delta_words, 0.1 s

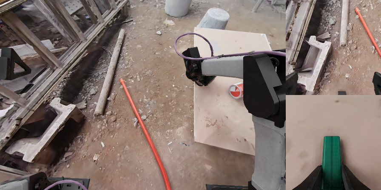R 330 540 434, 70 58 41, 51 -2 -86, 22. L -347 253 225, 0 88 47, 100 1 -3, 90. Camera 553, -1 86 51, 100 2 0

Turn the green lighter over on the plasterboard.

R left 5 up 27 near 15 tipnear 5 tipleft 7 close 22
